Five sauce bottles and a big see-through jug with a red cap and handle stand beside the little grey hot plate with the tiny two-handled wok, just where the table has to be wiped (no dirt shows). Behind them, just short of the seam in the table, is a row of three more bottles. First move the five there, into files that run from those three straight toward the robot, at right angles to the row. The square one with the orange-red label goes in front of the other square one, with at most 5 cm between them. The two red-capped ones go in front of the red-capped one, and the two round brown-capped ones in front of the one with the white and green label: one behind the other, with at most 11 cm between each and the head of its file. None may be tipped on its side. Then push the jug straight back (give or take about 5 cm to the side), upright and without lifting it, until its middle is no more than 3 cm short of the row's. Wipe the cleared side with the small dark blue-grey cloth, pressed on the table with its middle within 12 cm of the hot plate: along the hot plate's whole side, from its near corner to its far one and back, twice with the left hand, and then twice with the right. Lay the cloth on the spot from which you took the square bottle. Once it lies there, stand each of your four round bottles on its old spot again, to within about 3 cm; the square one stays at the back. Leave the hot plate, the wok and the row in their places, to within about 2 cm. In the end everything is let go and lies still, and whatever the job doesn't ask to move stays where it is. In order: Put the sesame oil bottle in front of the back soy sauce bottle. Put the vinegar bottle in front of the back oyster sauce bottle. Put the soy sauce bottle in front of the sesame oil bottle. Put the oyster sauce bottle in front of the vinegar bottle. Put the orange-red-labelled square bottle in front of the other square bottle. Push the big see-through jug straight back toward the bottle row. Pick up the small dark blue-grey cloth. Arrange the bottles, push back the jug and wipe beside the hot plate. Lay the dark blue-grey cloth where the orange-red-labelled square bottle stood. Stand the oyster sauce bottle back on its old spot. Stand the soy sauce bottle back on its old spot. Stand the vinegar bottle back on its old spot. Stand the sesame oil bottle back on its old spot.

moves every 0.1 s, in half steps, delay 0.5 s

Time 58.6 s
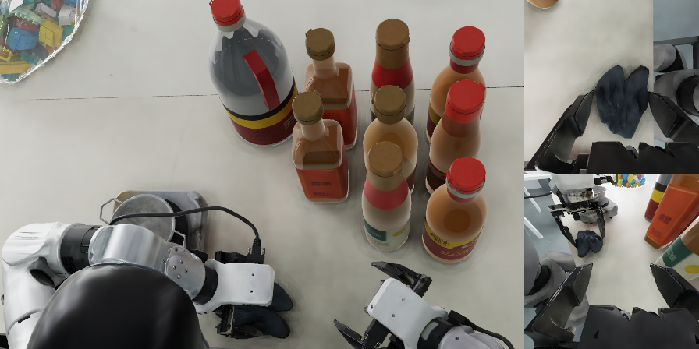C564 R491691294429545555559494581080e533647230 L461704292547588495489500401072e400661301

L503502492
L505502491
L505502493
L503502494
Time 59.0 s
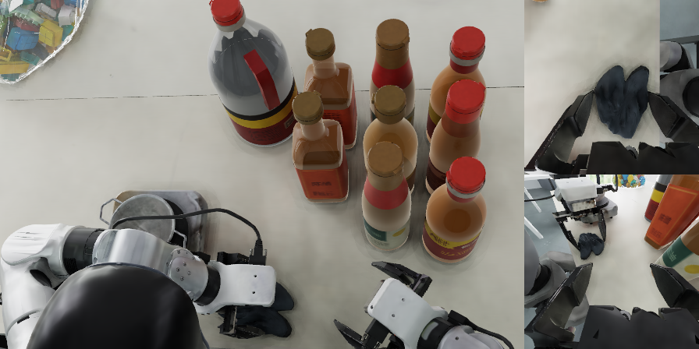C564 R491691294429545555559494581080e533647230 L462706293547588496490501401072e399661301

L501502494
L500500496
hold
hold
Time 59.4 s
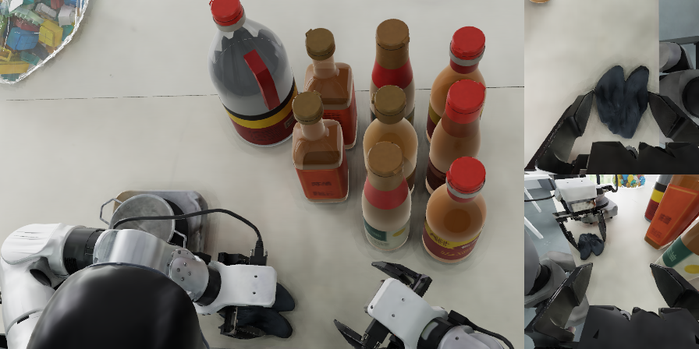C564 R491691294429545555559494581080e533647230 L462706293548588496489501401072e399661301

L500510498
L500520498
L499518512500496500490
L495514529500492504490
L491514557501486508490
L487514582503480510490
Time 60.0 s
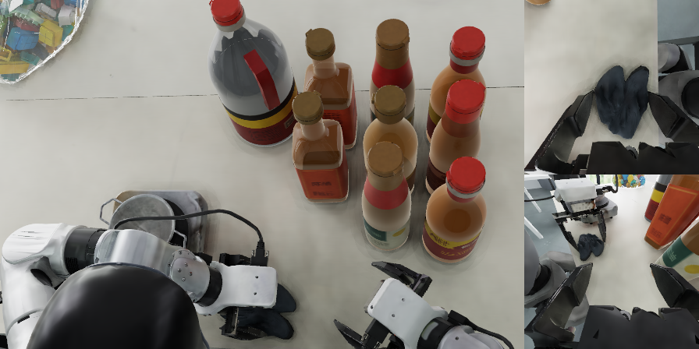C564 R491691294429545555559494581080e533647230 L462706292548588495489500401072e399661301

L480516603505476511490
L472516604503476512490
L468516610503474512490
L466516611501474512490
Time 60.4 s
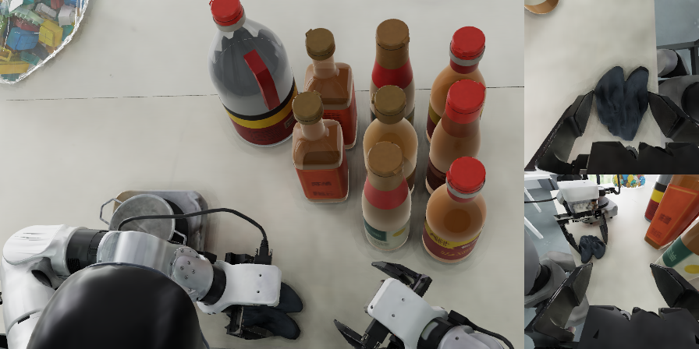C564 R491691294429545555559494581080e533647230 L465706293552585493489499401072e399661301

L463516613501472512490
L460516609501472512490
L458516608501470512490
L456516604499470512490
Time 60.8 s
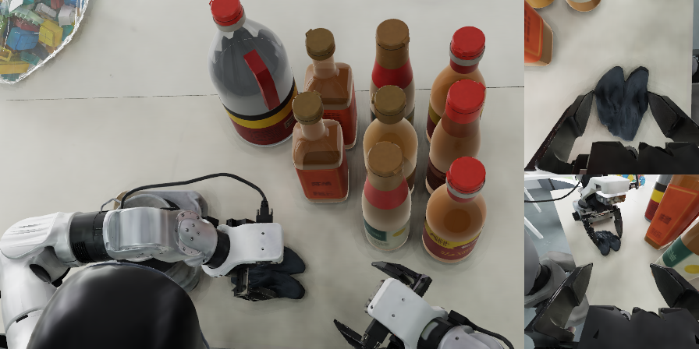C564 R491691294429545555559494581080e533647230 L466706307552585498498499400072e400658303

L455518584499472512490
L457518563499476512490
L470516520501488510490
L475516491501498510490
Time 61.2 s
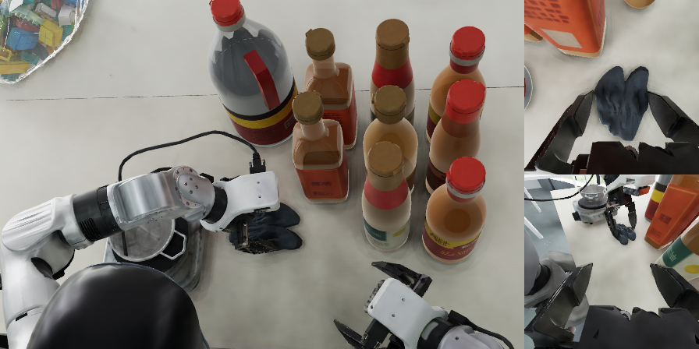C564 R491691294429545555559494581080e533647230 L464706322551586504508499400072e402656304

L484514451501508510490
L491516423497514508490
L500516399493518507490
L505518387491520505490
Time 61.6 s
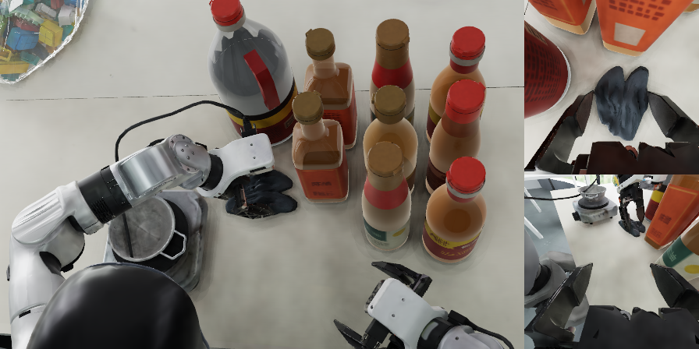C564 R491691294429545555559494581080e533647230 L462706336550586509519499402072e406655306

L503518383491520507490e486530483
L497518384491518507490e488534481
L491516384491518509490
L485518385491518509490
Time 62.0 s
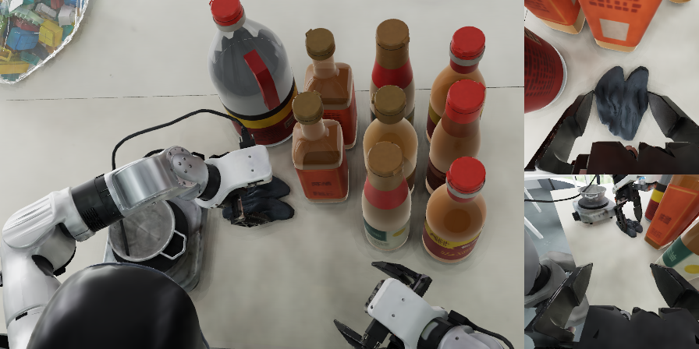C564 R491691294429545555559494581080e533647230 L461706331549586512515505401072e402655305

L481518383493520509490
L475518386493520509490
L471516409493516511490
L470516429493512511490
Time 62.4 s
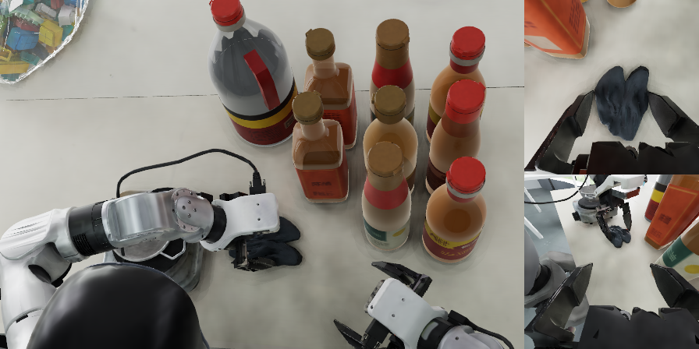C564 R491691294429545555559494581080e533647230 L464706317552585507505505400072e400658302

L475516475493504513490
L483516508493498511490
L488516550495490513490
L491514580499484510490
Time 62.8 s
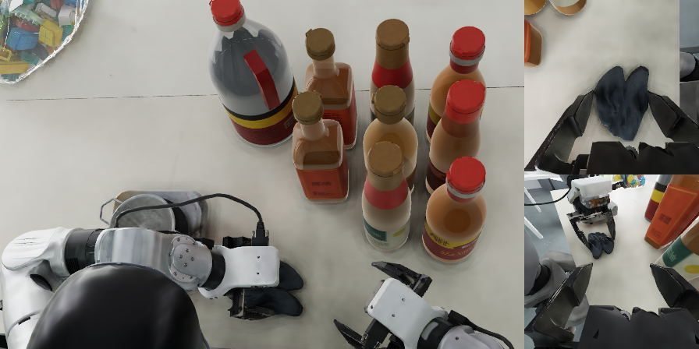C564 R491691294429545555559494581080e533647230 L465706298554584501494504400072e398663299

L486516604503478512490
L479516611501476512490
L473516612501474512490
L469518612501472512490
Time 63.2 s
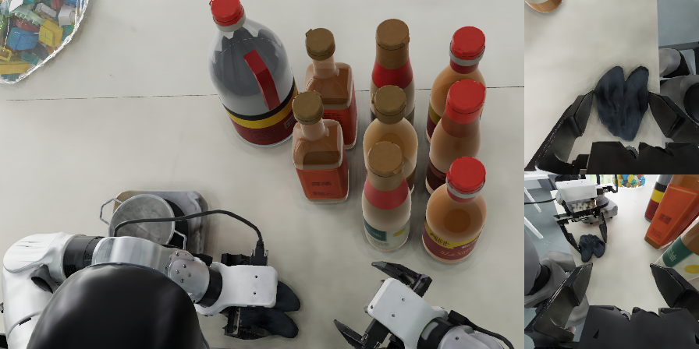C564 R491691294429545555559494581080e533647230 L464706293552585496490501400072e398664299

L464518609501472512490
L460518609501472512490
L454518608501470512490
L454518604499468512490
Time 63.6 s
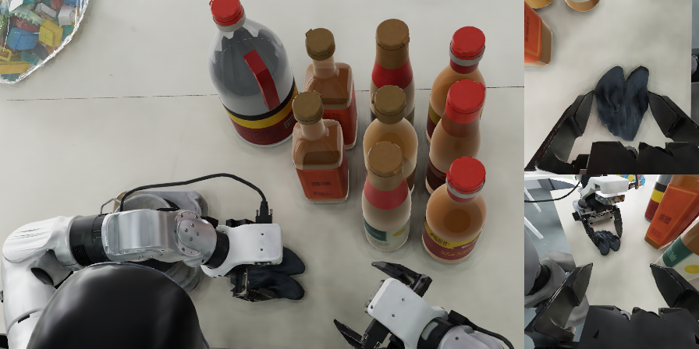C564 R491691294429545555559494581080e533647230 L465706307552585498497499400072e400660302

L457518581499472512490
L461518561499476512490
L468516520499488510490
L475516491499496510490
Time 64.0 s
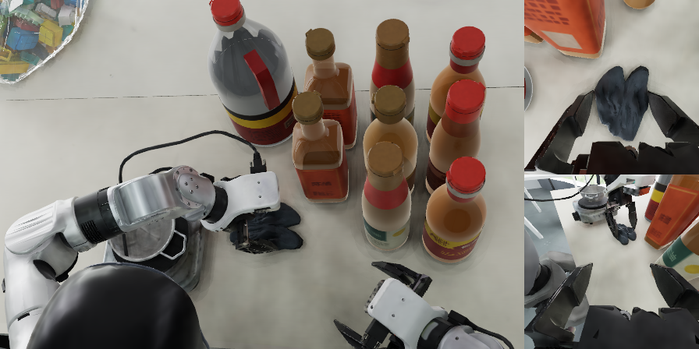C564 R491691294429545555559494581080e533647230 L464706325552586504509500400072e403657304

L484516451499508510490
L491516423497514508490
L498518398493518507490
L505518387491520507490
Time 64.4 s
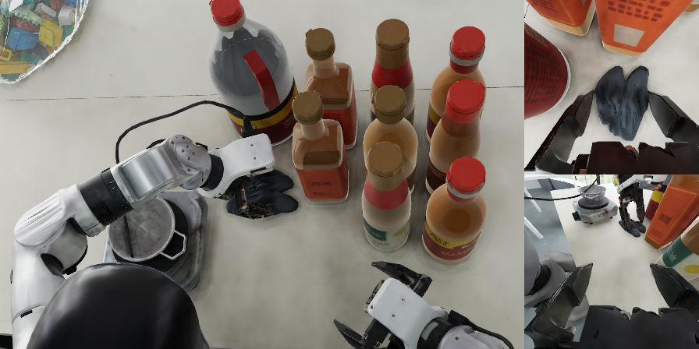C564 R491691294429545555559494581080e533647230 L462706336550586510520499402072e405656306

L503518383491520507490
L497518384491518507490
L488518383491518507490
L484520383491518509490e492538479
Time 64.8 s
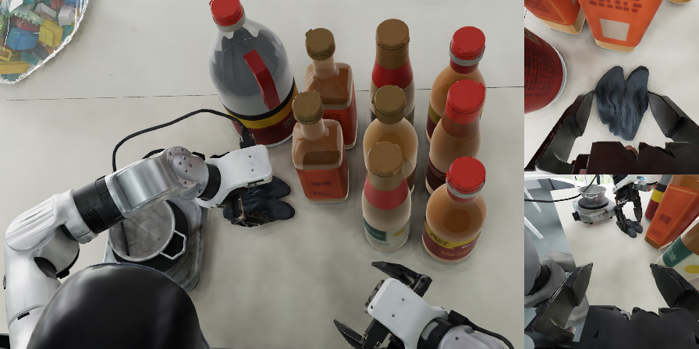C564 R491691294429545555559494581080e533647230 L461706333549586513517505402072e403656305

L479518384491518509490e491538477
L471518391493518511490
L466518411493516513490
L468518431495512513490
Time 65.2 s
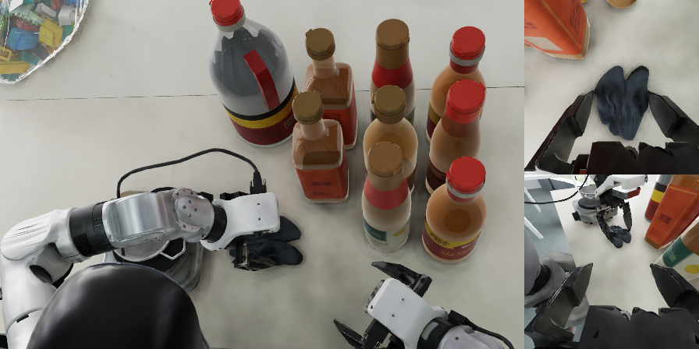C564 R491691294429545555559494581080e533647230 L464706317552585507505505400072e400659302

L471516459495508513490
L475518475495504513490e496496498
L476516485495502513490
L479516488495500511490
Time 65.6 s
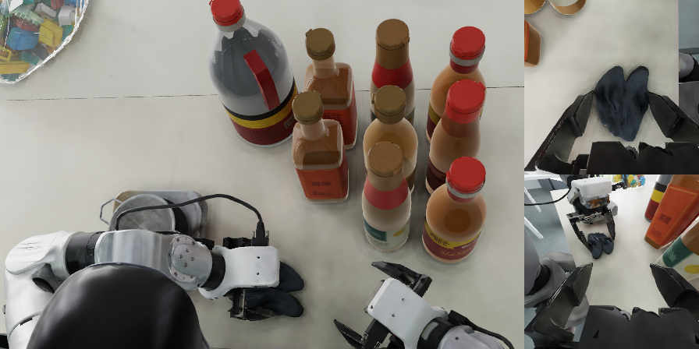C564 R491691294429545555559494581080e533647230 L465706299554584501495504400072e399665299

L479516488493500511490
L479516490495502511490
L479516490495502511490
L479516490495502511490
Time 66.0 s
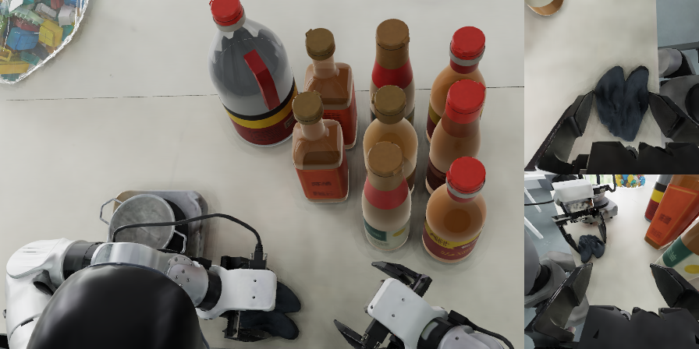C564 R491691294429545555559494581080e533647230 L464706292553585498490504401072e398666298

L479516492495500511490
L481516492495500511490
L481514492495500511490
L479514492497500510490
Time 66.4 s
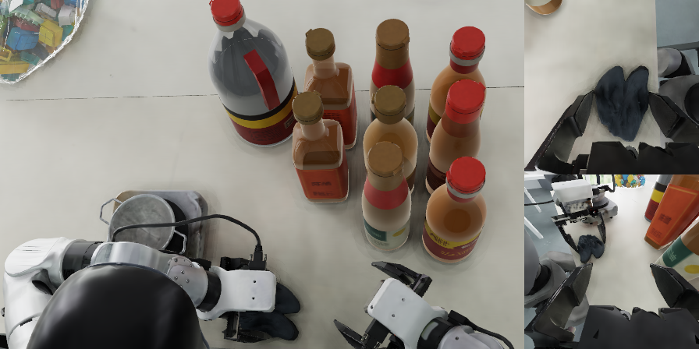C564 R491691294429545555559494581080e533647230 L463706292553585498490503401072e398665298

L479514492497500510490
L479516492495500511490
L479506490495502511514
L481498492495500511500
L481498492495500511508
L498490500
L500488502e501478512
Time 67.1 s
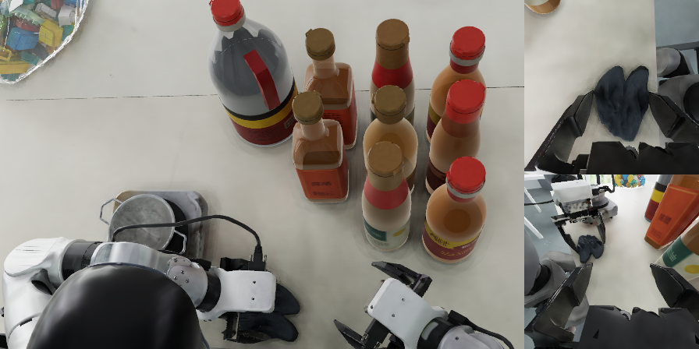C564 R491691294429545555559494581080e533647230 L463706291553585497490503401072e398665298

L500482502504500502500e504474516
R488506499498492498500 L500466498
R475510497496486498500 L501454492500498504500
R450518490492476497500 L494422505497496494500
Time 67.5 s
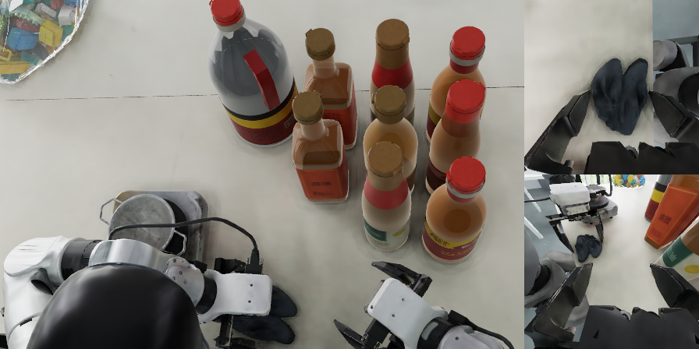C564 R491691294429545555559494581080e533647230 L460707290548588494489499401081e398665298

R434524484490468497500 L489400509494494485500e459424497
R421530477487462495500 L480404520493490473500e430436466
R420538467485462494500 L488414516490492465500
R425538460485464492500 L485430524493490460500
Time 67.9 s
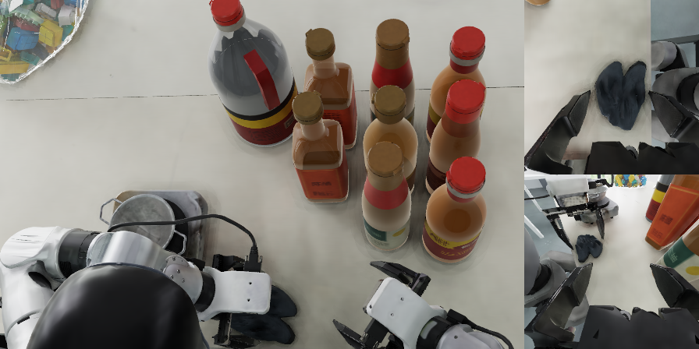C564 R490691295428545553557494582080e534648232 L460703291547588497489502401081e398660300

R431534458487466489500 L484432538499488458500
R452526467491476491500 L475440543503484459500
R469518473493484493500 L470440552507482459500
R486512485497492494500 L460444553508478465500
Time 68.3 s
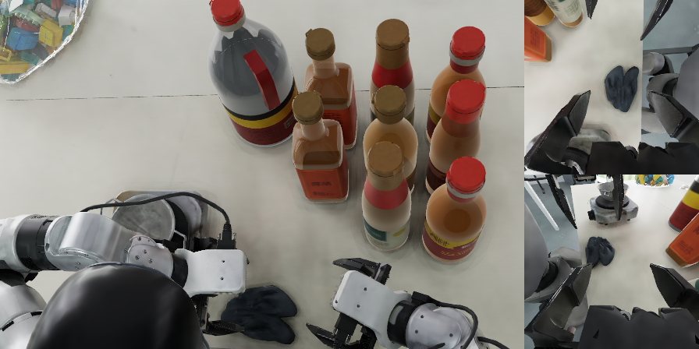C564 R479693294420547538540495591080e536652239 L457689293554584496495498400081e391650298

R493504493500494496500 L457444559512476464500
R498502496 L444438569520472467500
R498498498 L432434574520464465500e467642421
R496498498 L401454570511450475500e437720405
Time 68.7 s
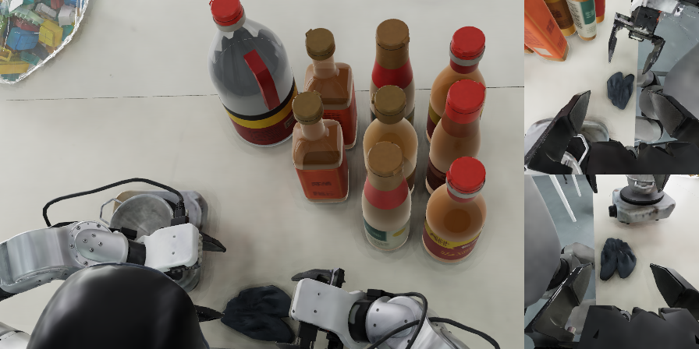C564 R469697290417551522524498597080e535660245 L452682296569572495504490401081e380647284

L377502548489444489500e440734418
L347544536470434503500e460710432
L344552530466432502500e471684457
L364534524477444507500e475658477
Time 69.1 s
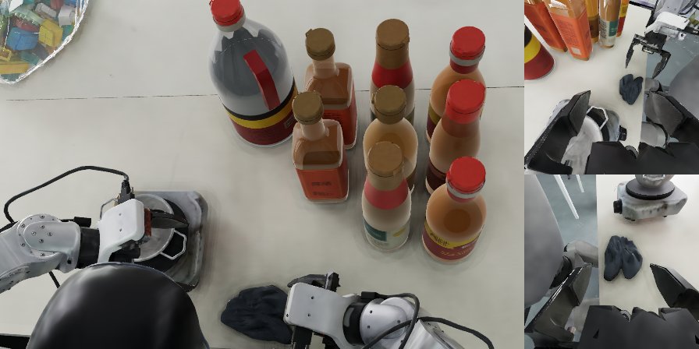C564 R467699288418554518521499598080e535661246 L442677303578562507516490402081e382623272

L392466541511456509500e469674477
L425460527515468508500e465686474
L449472510511472505500e465688472
L474480499508480503500e465688472
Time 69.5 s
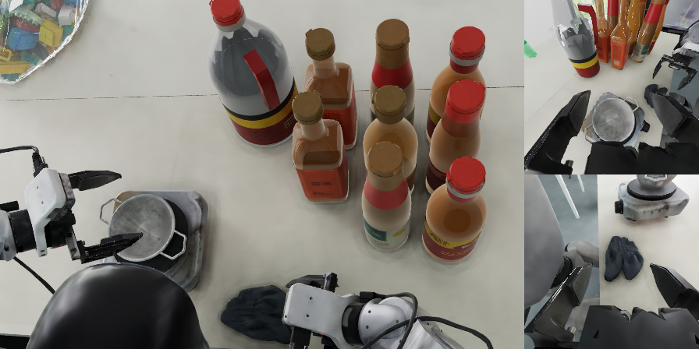C564 R467699288418554518520499598080e535661247 L422668316576553538546497411081e378631257

Re502490504 L481482496508482503500e465688472
Re502492504 L493484493510486503500e464690470
L497486490508486503500e464690470
L497488488509488505500e464690470
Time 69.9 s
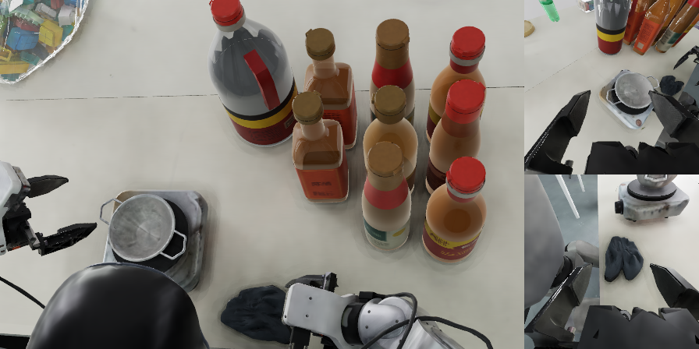C564 R467699288418554518520499598080e535661247 L406670321566558547562494421081e379627257

L498490486509488505500e464690470
L498492486507488505500e464690470
L500494484507490505500e464690470
L500494484507490505500e464690470
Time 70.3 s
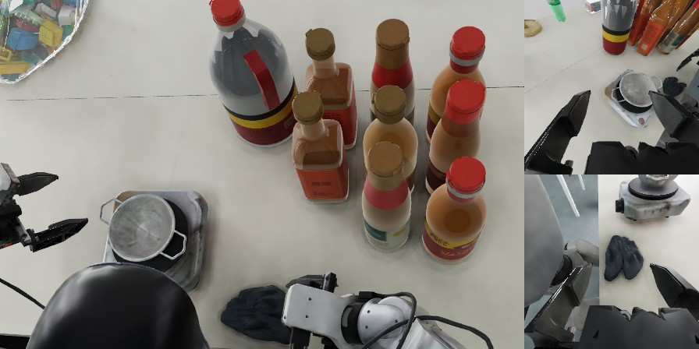C564 R467699288418555517519498598080e535660247 L403669323565558550564494424081e379627257

L500494484507490505500e464690470
L500494484507490505500e464690470
L500496484507490505500e464690470
L500496484507490505500e465690472
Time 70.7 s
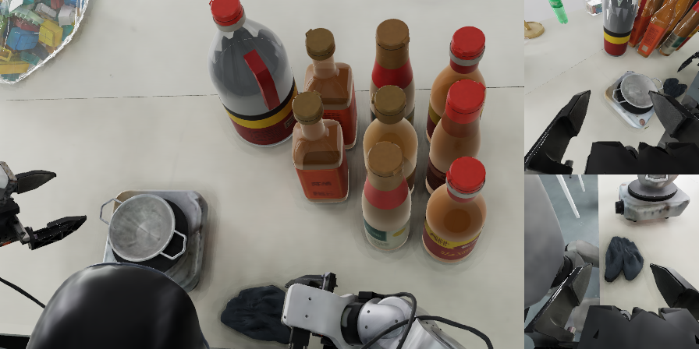C564 R467699288418554518520498598080e535660247 L403668323564557551565494424081e379627257

R500510500 L500500500500500500500
R500518502
R496532504
R493540507502500498500
R481534510
R471526513
R467518512
R463512510
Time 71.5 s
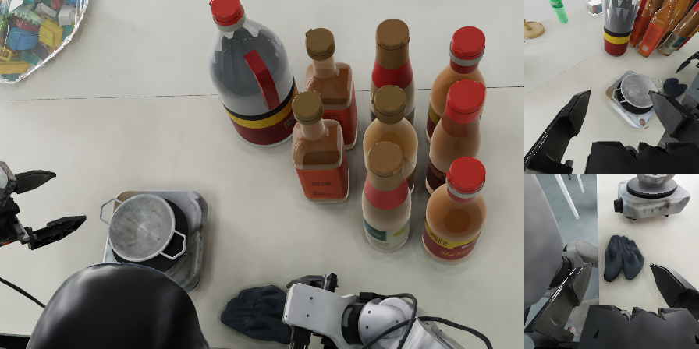C564 R467700288418554518521499598080e535661247 L403668323564557551565494424081e379627257

R473508507
R476502503
R490502501500500496470
R494500501502500498470
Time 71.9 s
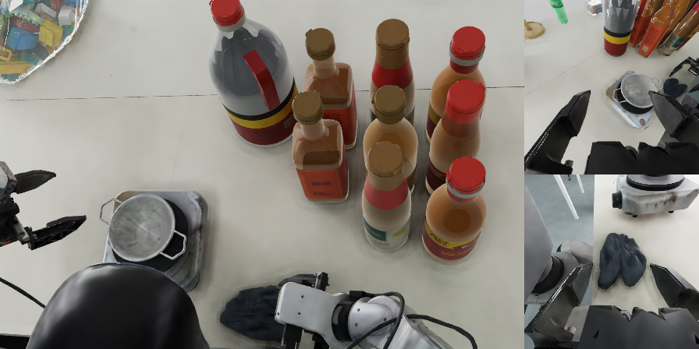C564 R462705290417553518521499598080e532668249 L403668323564557551565494424081e379627257

R498500500502500498478
R498500500502498498478
R498498500502498498478
hold
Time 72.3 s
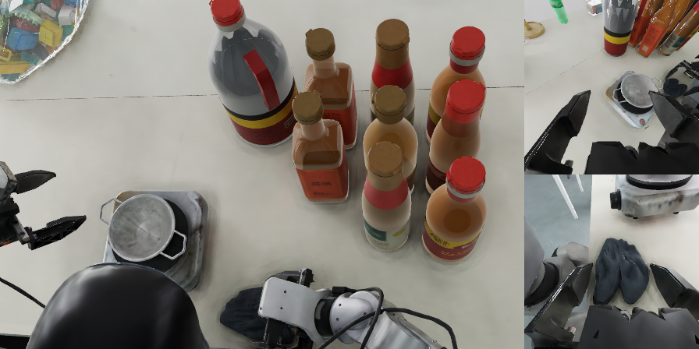C564 R458706291418554518521500598080e530672252 L403668323564557551565494424081e379627257

hold
hold
hold
R500508502
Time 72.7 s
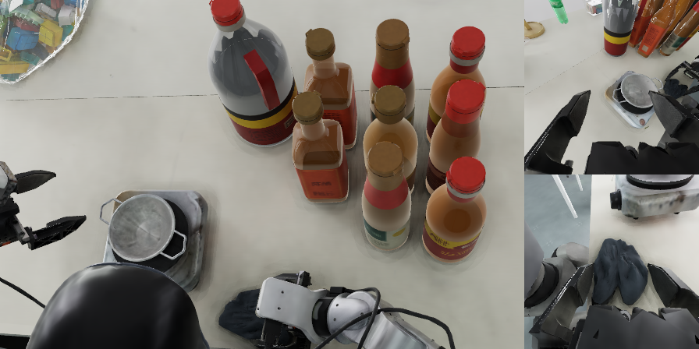C564 R458706291418555518521499598073e529673253 L403668323564557551565494424081e379627257

R498514502
R496514517500510500490
R497512530498518496490
R499512559497536494490
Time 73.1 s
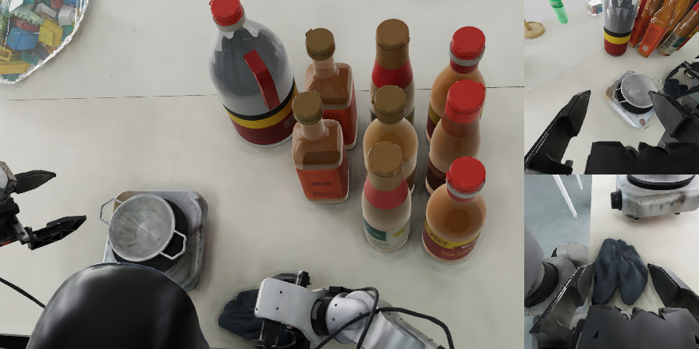C564 R457706291419555518521499598073e529673253 L403668323564557551565494424081e379627257

R501514580495550491490
R503514592495560491490
R509516594493562491490
R509516594493564493490
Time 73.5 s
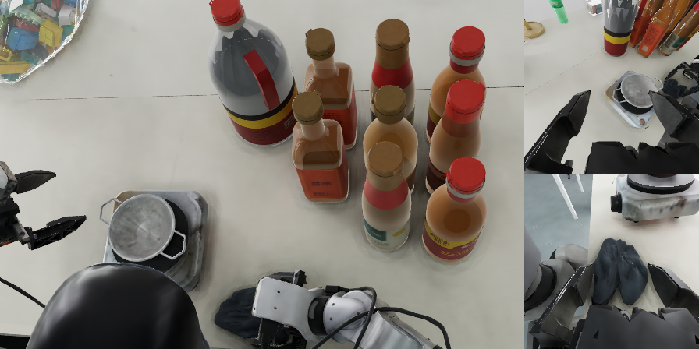C564 R456706292417553519522498598073e528675254 L403668323564557551565494424081e379627257

R511516595493564493490
R509516594493560495490
R509516594495556494490
R505516596495552494490
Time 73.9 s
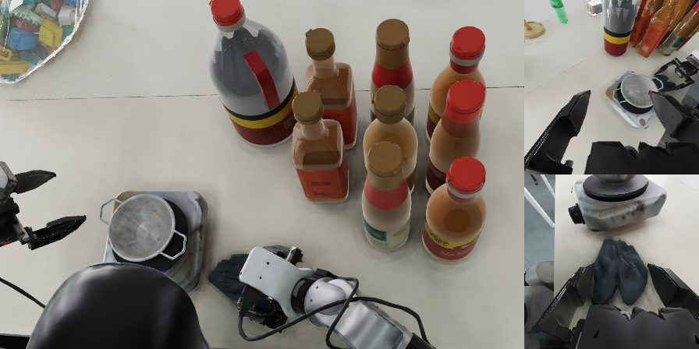C564 R453706306426554541547498588073e521681258 L403668323564557551565494424081e379627257

R501516597495546493490
R501516574497532494490
R500516550497520494490
R509516507497506494490
